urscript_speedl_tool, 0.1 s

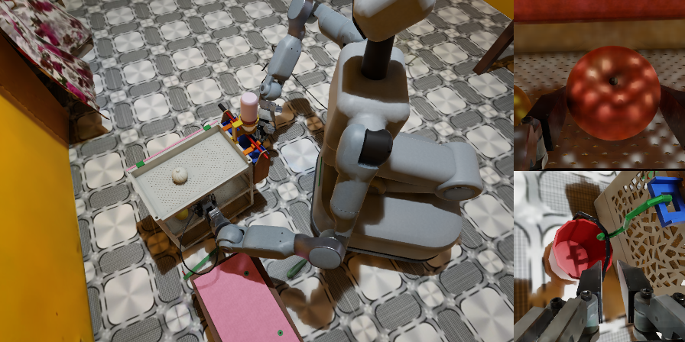R 0 1187 803, -23 71 -67, -81 -52 -27, 15. L -262 1137 537, -56 34 75, 80 0 60, 68. Camera 1366, 0 87 50, 100 0 0

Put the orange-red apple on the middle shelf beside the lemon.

speedl(in_tool([0.000, 0.000, 0.000, 0.00, 0.00, 0.00]), a=5) # right
rq_move(216) # right
speedl(in_tool([-0.005, -0.002, -0.003, 0.00, 0.00, 0.00]), a=5) # left
rq_move(186) # left
